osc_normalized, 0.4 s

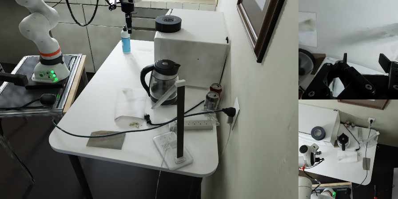R 468 81 283, 2 0 -100, -2 100 0, 69. Camera 497 -1176 795, 5 76 -64, 100 -7 0

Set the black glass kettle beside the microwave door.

[0.094, -0.664, 0.025, 0.004, 0.003, -0.049, -0.60]
